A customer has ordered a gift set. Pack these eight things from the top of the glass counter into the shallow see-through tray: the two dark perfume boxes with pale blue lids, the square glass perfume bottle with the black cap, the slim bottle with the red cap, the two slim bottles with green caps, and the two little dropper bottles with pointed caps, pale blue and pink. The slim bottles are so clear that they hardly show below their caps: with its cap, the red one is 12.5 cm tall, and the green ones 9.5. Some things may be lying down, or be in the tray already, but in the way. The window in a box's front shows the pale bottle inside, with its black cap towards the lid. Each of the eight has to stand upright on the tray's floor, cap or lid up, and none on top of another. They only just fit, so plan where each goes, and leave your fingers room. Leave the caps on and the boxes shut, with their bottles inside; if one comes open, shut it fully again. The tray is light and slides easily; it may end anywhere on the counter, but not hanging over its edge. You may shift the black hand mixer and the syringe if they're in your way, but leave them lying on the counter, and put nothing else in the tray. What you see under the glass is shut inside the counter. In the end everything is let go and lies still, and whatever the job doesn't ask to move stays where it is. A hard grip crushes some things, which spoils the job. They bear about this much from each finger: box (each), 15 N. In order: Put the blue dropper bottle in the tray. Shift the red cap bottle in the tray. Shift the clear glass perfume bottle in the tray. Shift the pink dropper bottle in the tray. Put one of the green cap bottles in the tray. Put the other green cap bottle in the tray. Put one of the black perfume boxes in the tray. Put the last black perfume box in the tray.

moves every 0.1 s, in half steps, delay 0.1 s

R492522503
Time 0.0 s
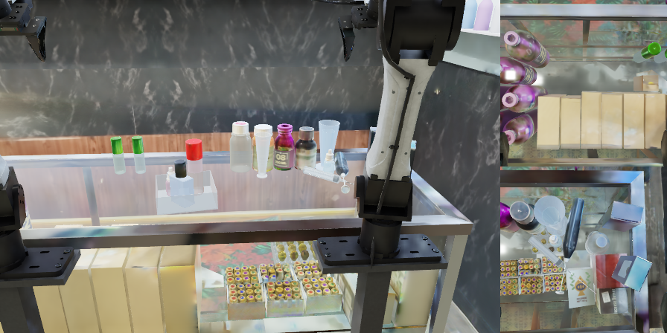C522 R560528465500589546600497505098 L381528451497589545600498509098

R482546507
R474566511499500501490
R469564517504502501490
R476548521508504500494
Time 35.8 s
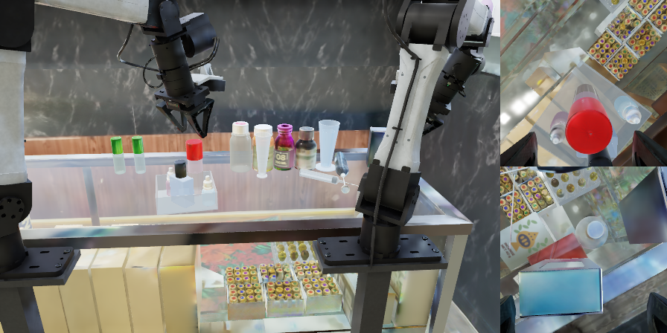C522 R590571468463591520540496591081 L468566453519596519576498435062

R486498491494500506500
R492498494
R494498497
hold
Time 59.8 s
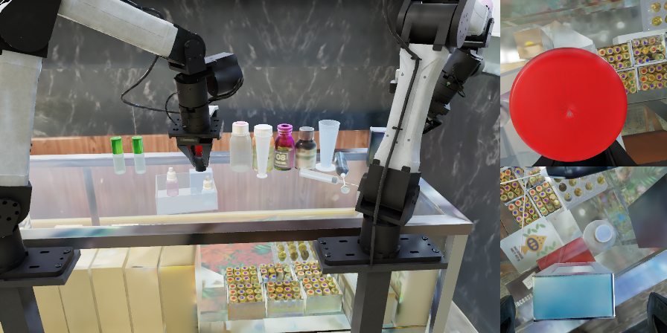C522 R588571467461590518540499591081 L471582447503597526600499493023

L499506499499500501509
L499506499499500501505
L497506497
L497506497
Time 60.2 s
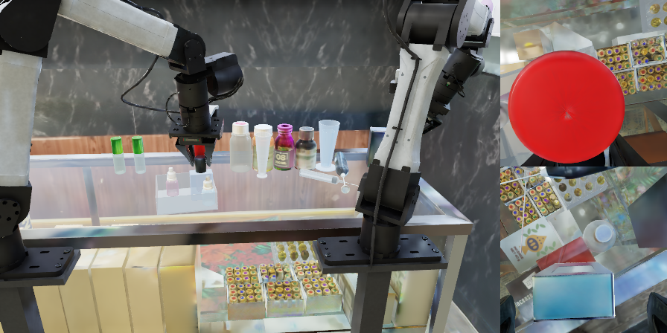C522 R588571467461590518540499591081 L471582448503596526600499493033

L497506497
L497506497
L497494497
L497482497
L497470497
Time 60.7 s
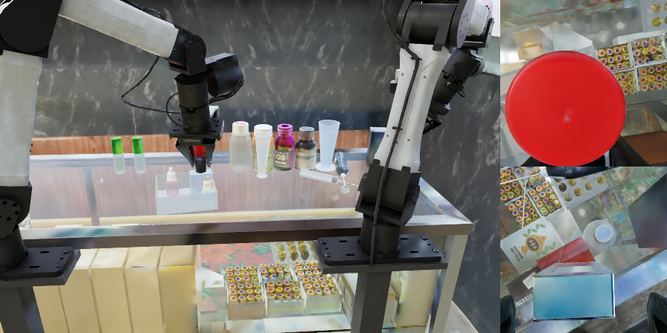C522 R588571467461590518540499591081 L471582448503596526600499493033

L499460499
L492452494
L487448490
L462440484501504504500
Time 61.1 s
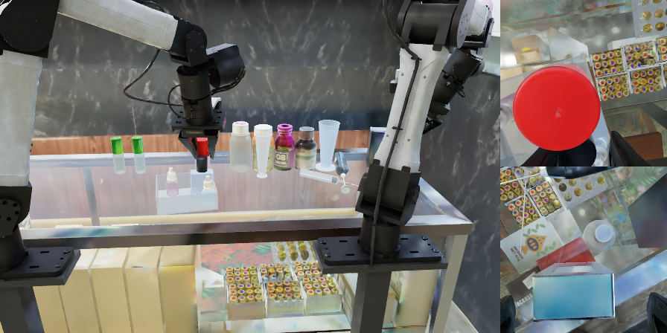C522 R588571467461590518540499591081 L473577449505596528600497493033

L436436476507508504500
L408452484514514503507
L395466494520518503507
L401484514523518500500
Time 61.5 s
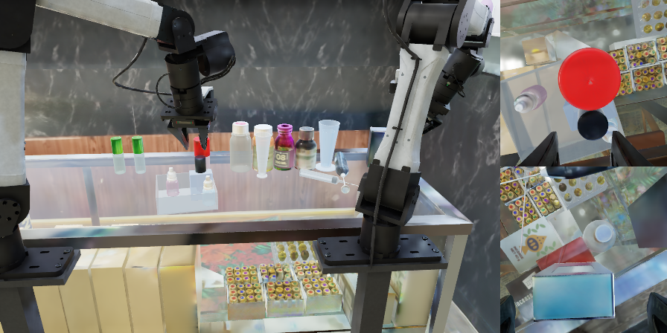C522 R588571467461590518540499591081 L466572446505595530599498490037

L438490522521516499500
L474504523517516497500
L497510520513514496500
L499518516510510496500
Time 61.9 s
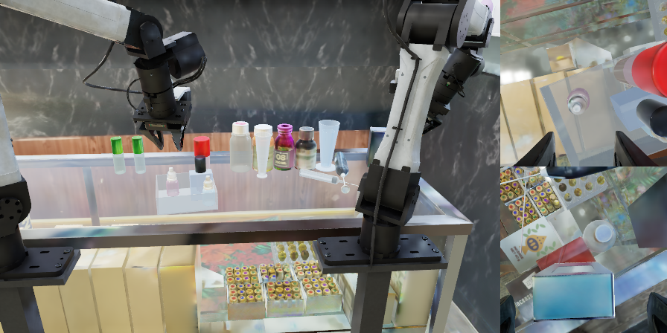C522 R588571467461590518540499591081 L456573448505593536599500485039

L497516514510506496500
L497514511507506496500
L497510511507506496500
L496510513507504496500
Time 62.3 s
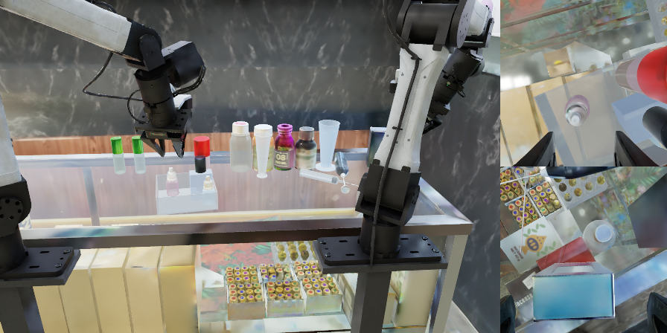C522 R588571467461590518540499591081 L456577449507593537599500483039

L496512510506504497500
L494514508506504497500
L496512507504504499500
L494508506
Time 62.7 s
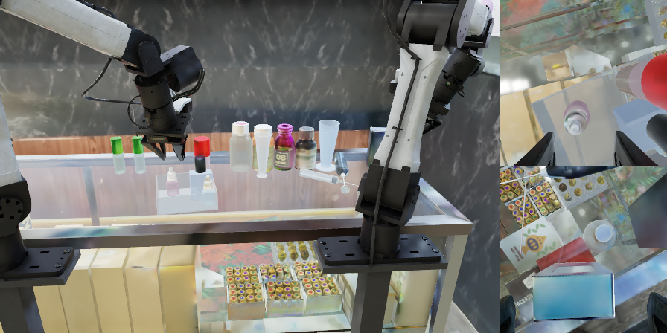C522 R588571467461590518540499591081 L456579450508592539599499483039

L494502506
L494502506
L492502503
L493502501
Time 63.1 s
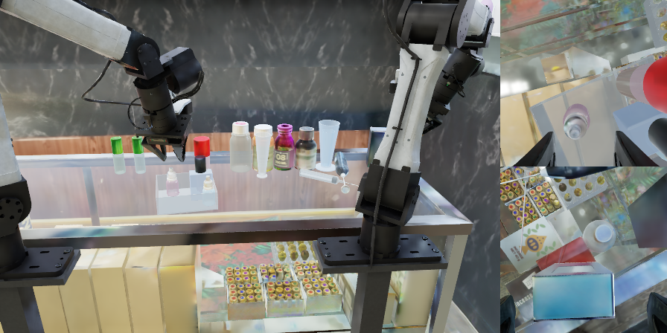C522 R588571467461590518540499591081 L456580451508592539598499482039

hold
L500494500
L501492501
L501492501
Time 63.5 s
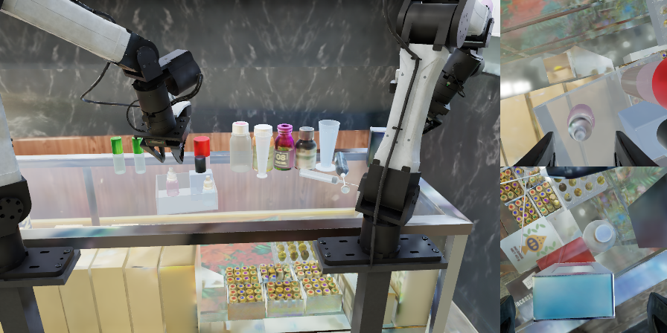C522 R588571467461590518540499591081 L455581451508592539598500481039

L501492501
L501494501
L501494499
L503494500
L501494499
L501496499
hold
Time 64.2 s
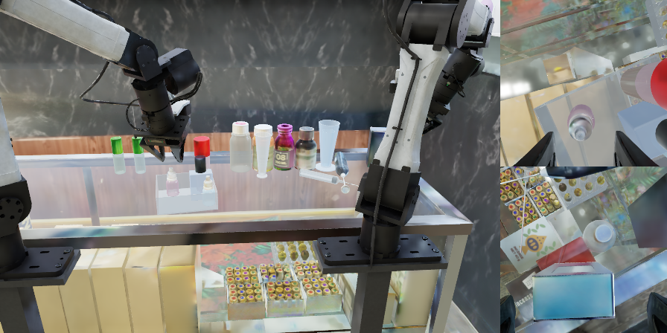C522 R588571467461590518540499591081 L455580451508591540598499481039

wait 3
L500510503
L499520504500500497500
L499532504
L497540503
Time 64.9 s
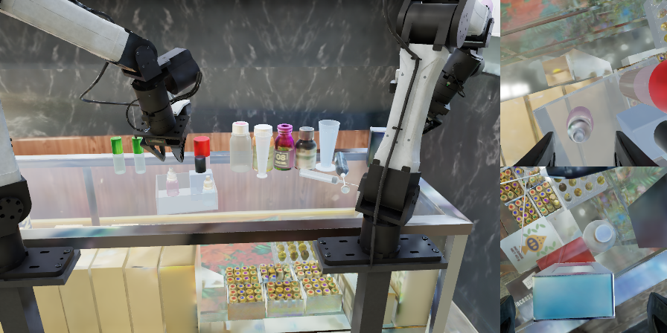C522 R588571467461590518540499591081 L455581451509591540598499481039

L501530501
L506530503
L504532501
L503536500
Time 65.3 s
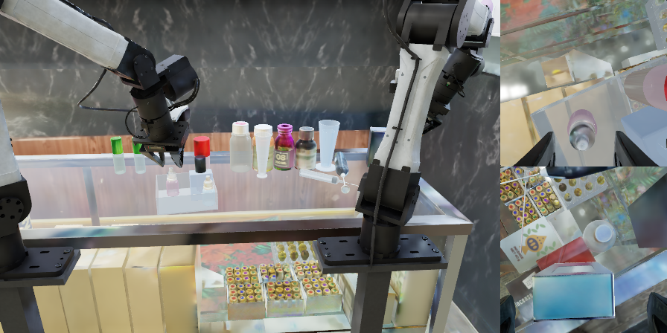C522 R588571467461590518540499591081 L455584451510590542598498482039

L501534499
L501536499
L500540497496502504500
L499542496494502506500
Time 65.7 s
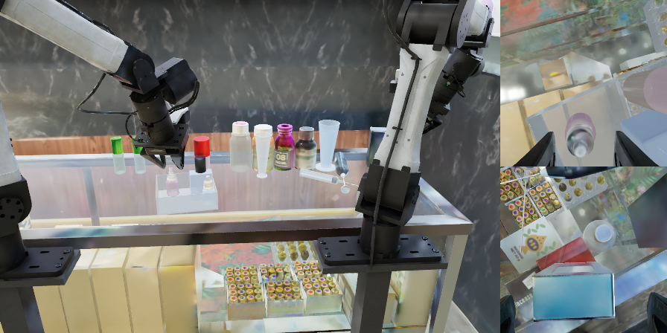C522 R588571467461590518540499591081 L455585452511590543598497482039

L499540496493502504500
L497538497494502506500
L499534496494502506500
L497532494494502506500
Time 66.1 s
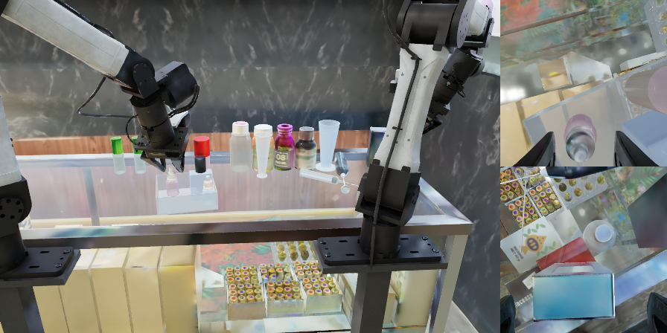C522 R588571467461590518540499591081 L455587452511590543598496482039

L497530494493502504500
L497530494491502506500
L497528494493502507500
L497524494494502506500
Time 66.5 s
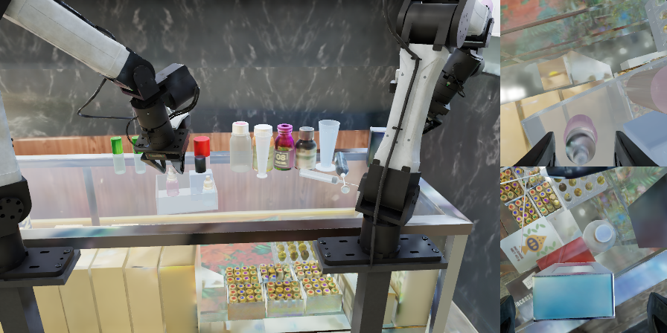C522 R588571467461590518540499591081 L455588452510590542598497482039

L500514497
L500506497
hold
hold
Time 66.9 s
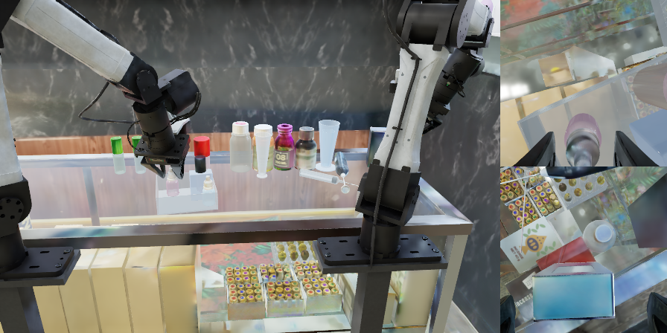C522 R588571467461590518540499591081 L454590451509591541598499481039

hold
L501502499499500499495
L500502500499500499495
L500500500499500499489
L500500500500500500489
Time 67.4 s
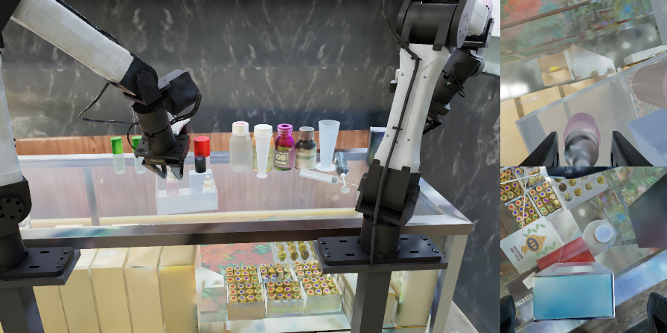C522 R588571467461590518540499591081 L455591451509591540598498481033

L499500501500500500489
L499500501500500500489
L499500501500500500489
L499500501500500500490
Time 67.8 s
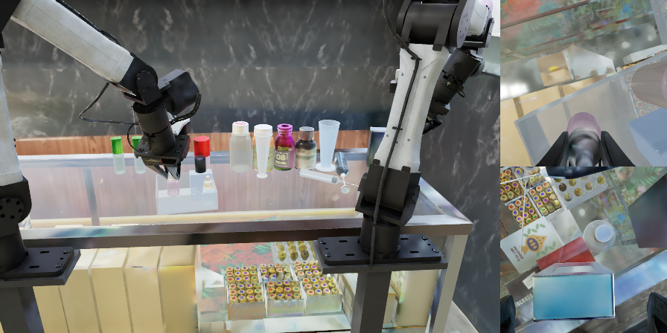C522 R588571467461590518540499591081 L455591451510591540598498481020

L499500501500500500495
L500500500500500500495
L500470497500500500495
L500442494500502500505
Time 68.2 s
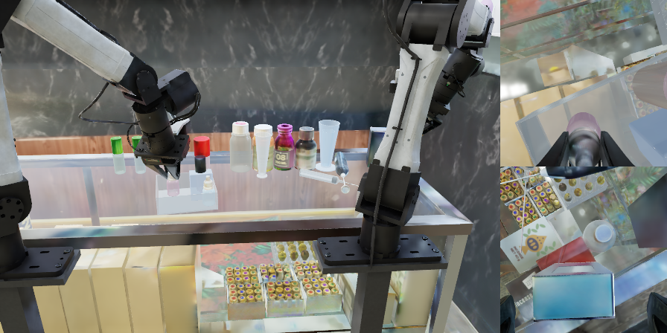C522 R588571467461590518540499591081 L455591451510591540598498481020

L502438479500514500500
L506436466501526499500
L506442452501534499500
L504452445500538500500
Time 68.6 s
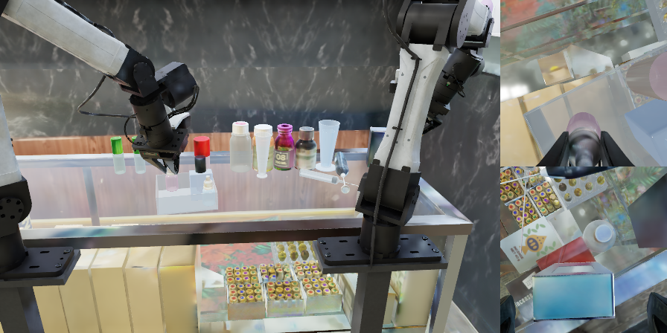C522 R588571467461590518540499591081 L455586450512591540597498476020

L502470436497540503500
L497480435496538504500
L499488439497536503500
L499492445499532501500
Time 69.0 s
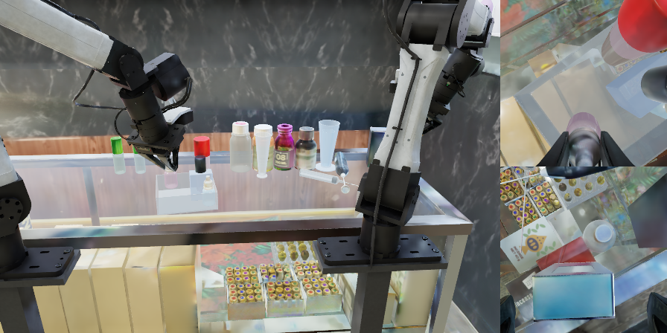C522 R588571467461590518540499591081 L456582443519591537591498459020

L500492458499526501500
L502496470500518500500
L503498480501512499500
L503502483500510497500
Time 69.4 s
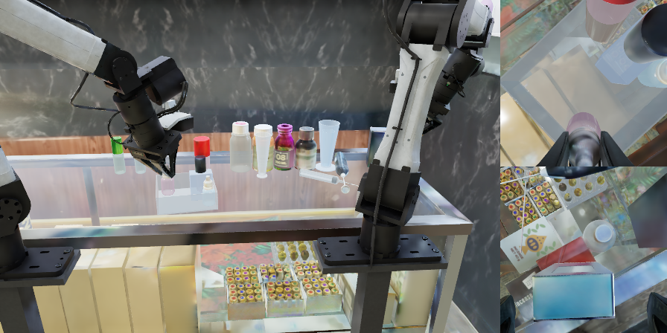C522 R588571467461590518540499591081 L455584438520592534586500450020

L507498487503508494500
L514494492506508492500
L516494493506508492500
L516490496506506492500
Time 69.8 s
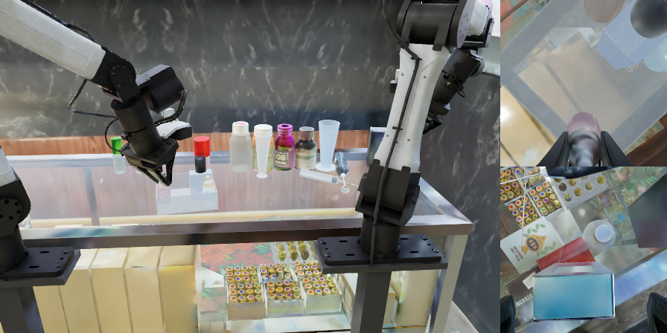C522 R588571467461590518540499591081 L454588436519593532585500448020

L516484499506504492500
L516482499506504492500
L514482497504504493500
L513482496504504493500
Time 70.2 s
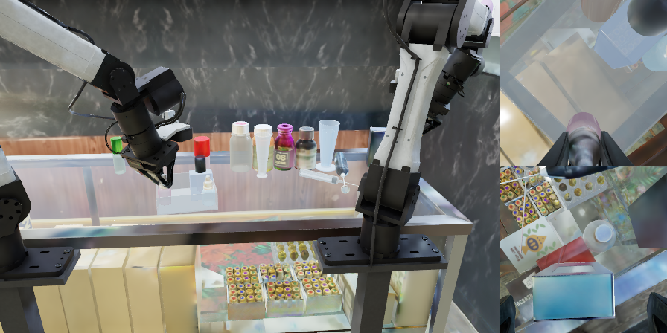C522 R588571467461590518540499591081 L454588436520593532585500447020

L513482496504504493500
L511482497504504493500
L508486500503502494500
L504492501
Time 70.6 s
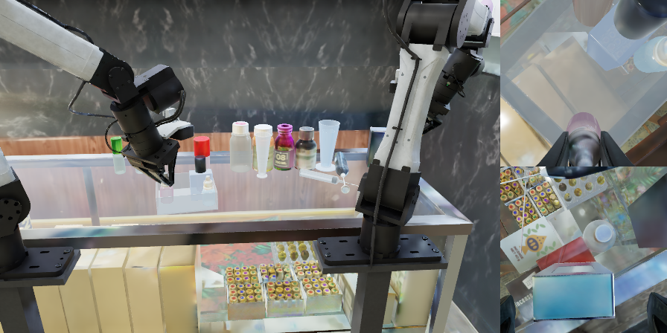C522 R588571467461590518540499591081 L456587436522592533584499446020

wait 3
L501502499
L503506497501500499500
L503508497
L500512497500498500500
